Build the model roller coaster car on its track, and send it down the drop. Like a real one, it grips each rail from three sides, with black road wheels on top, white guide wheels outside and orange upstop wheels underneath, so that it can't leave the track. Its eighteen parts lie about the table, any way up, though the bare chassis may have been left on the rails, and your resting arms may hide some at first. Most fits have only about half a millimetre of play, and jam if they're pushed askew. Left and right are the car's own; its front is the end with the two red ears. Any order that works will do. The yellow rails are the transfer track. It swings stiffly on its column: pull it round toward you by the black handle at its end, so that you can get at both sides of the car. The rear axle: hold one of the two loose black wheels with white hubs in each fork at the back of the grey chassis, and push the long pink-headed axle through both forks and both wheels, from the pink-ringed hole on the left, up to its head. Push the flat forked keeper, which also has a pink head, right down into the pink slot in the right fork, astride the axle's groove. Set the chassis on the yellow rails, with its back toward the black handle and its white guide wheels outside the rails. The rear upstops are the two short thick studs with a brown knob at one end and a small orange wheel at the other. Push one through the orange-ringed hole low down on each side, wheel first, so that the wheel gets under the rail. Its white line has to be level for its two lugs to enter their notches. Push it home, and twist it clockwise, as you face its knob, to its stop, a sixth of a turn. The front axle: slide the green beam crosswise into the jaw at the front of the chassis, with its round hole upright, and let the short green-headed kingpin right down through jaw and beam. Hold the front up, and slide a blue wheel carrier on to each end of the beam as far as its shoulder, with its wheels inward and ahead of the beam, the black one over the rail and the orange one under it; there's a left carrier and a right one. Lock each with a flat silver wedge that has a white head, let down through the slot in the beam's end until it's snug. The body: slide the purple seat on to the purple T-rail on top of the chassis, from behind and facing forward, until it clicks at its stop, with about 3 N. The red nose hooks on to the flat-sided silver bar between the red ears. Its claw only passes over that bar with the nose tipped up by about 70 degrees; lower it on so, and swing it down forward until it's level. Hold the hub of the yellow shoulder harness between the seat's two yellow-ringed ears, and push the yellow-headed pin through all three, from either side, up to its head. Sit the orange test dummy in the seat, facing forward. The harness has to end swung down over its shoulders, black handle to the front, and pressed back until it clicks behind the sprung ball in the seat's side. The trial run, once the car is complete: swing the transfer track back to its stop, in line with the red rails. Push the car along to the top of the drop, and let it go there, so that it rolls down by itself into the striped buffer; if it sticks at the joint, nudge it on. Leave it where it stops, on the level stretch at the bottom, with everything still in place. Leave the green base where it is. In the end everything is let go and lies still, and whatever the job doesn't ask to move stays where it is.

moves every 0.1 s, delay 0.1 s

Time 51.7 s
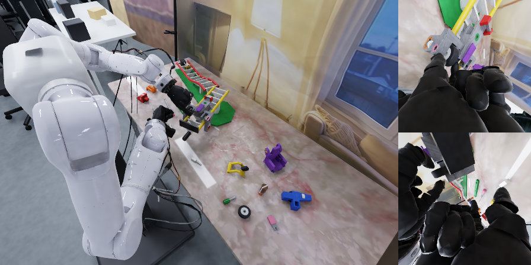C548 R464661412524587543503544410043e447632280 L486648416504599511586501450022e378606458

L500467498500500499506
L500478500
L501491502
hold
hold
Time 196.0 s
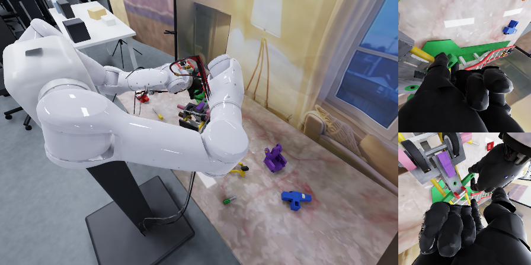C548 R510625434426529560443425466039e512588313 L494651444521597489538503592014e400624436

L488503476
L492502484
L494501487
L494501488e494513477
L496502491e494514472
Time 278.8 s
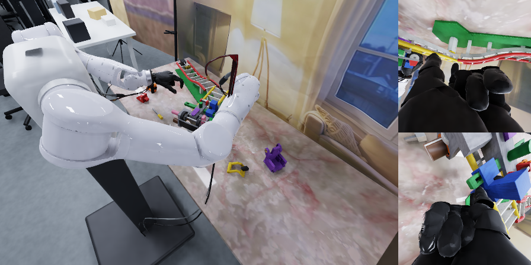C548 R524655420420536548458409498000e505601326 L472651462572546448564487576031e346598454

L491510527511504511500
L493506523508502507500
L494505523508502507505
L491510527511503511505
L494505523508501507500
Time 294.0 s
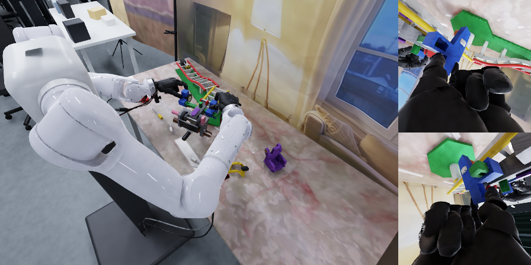C548 R518642420428550548449509414024e495615297 L481646443584525452551495586023e348617439

L504501496
L502501497
L501501498
L501501498
L500501498
L500501498
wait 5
L502500497498499499490
L504500496497499498490
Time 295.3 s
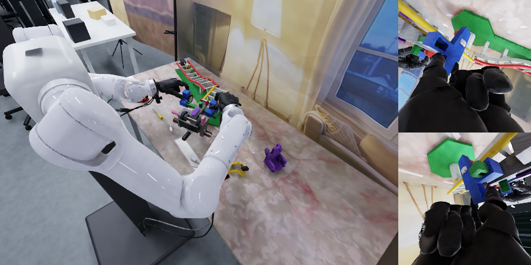C548 R518642420428550548449509414023e495615297 L482646442584525452550496586023e350619438

L507499495
L509499494
L509499494
L508499495
L506500496
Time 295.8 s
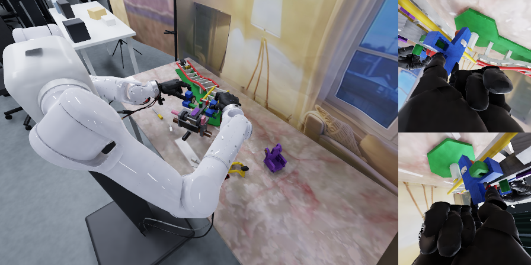C548 R518642420428550548449509414023e495615297 L486646440585523452550497587023e352621437

L506500496
L506500495
L506500495
L504500497
L502500498
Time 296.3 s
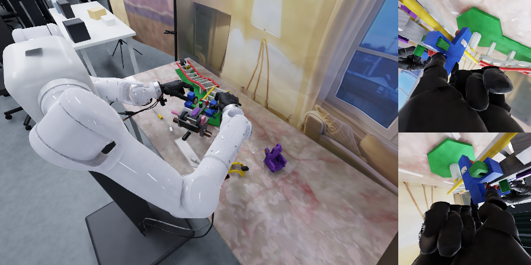C548 R518642420428550548449509414023e495615297 L489646438585523452550496587022e355623436

hold
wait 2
L501500499498500499490
R499499500 L503500498498500497490
L504500497
L505500496
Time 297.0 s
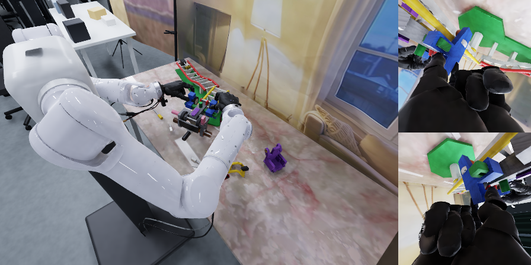C548 R518642420428550548449509414023e495615297 L490646438585520452550497587022e356624435

L505500496
L505500496
L505500496
L506500496
L504500497
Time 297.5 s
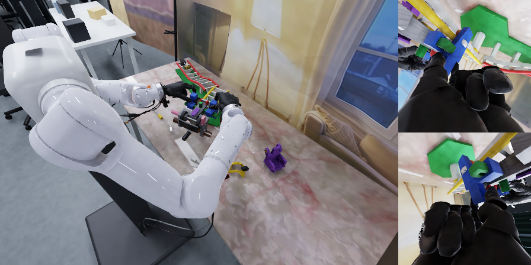C548 R518642420428550548449509414023e495615297 L492646436586520452549496587022e358625434

L502501498
R498499501
R498499501
R498499501
R498499501
R498499501
R498499501
R498499501
R498499501
R498499501
R498499501
R498499501
R498499501501499500515 L500501499500500501516
R498499501501499500515 L500501499500500501516
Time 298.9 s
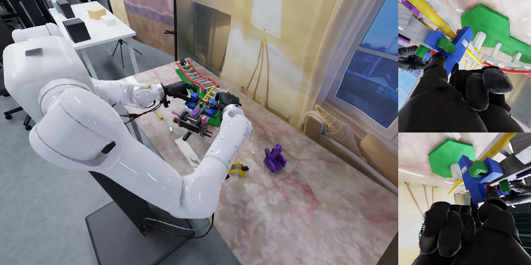C548 R518642420428550548449509415024e495615297 L493646436586520452549497587023e358625434

R498499501500499500507 L500500499499500500508
L500499503
L500499504
L500500503
R504492498500500500506 L492499507501499500505
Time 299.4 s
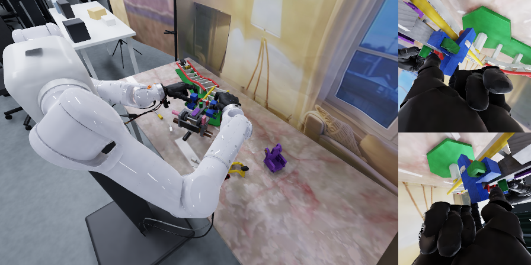C548 R518642420427550547450509414032e495615297 L493646435585519452550497587032e358625434

R507485496500500500506 L486497509500500500505
R508487496 L489497506
R507489496 L491497505
R506490496 L491497505
R507489497 L491497506
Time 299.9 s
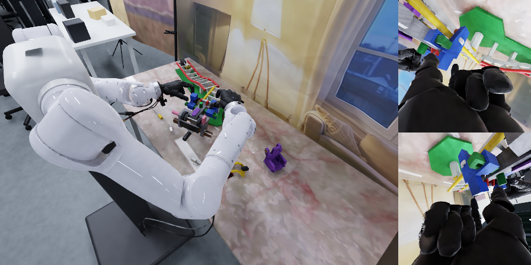C548 R520637418427549547450508414036e497613296 L488645438585519452550498587036e354623435

R505491497 L492498504
R505492497 L493498504
R505492497 L493498504
R505491497 L493497504
R504492497 L494498503
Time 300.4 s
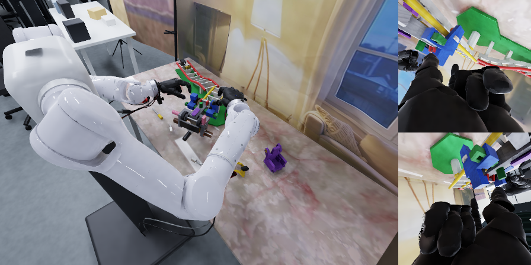C548 R521634417427549547450508414036e497612295 L484644440585519452550497587036e351620437

R503495498 L496498501
R503497499
R502498499
R502499499
R502499499
R502499499
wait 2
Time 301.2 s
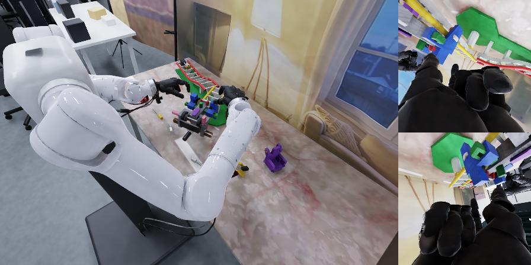C548 R522632417427550547450509414036e498610294 L483644441585519452550497587036e349619437

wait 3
R503496486497501496495
R505492472493502491495
R506490470493503490500
R499499471492502489495
R494509468490502488500
